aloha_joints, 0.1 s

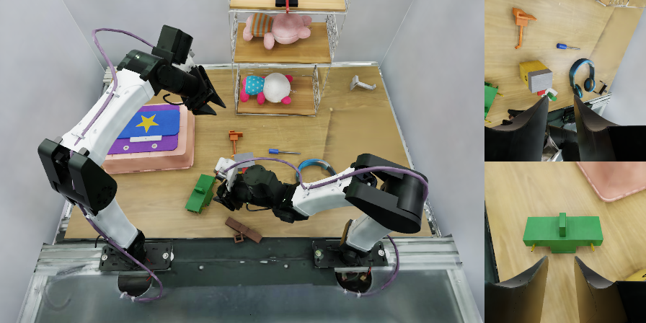R joints 65 90 29 40 -4 -1, 164 66 83, 33 87 -37, 93 -36 -2, 30. L joints -27 99 102 -58 14 -51, 345 60 257, 39 -47 -79, 23 -79 57, 29. Camera -167 -19 861, 49 2 -87, -1 -100 -2
[-0.473, 1.721, 1.779, -1.013, 0.244, -0.892, 0.36, 1.129, 1.579, 0.501, 0.698, -0.074, -0.017, 0.37]

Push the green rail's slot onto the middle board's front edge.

[-0.473, 1.721, 1.779, -1.013, 0.244, -0.892, 0.35, 1.122, 1.609, 0.528, 0.751, -0.093, -0.029, 0.36]
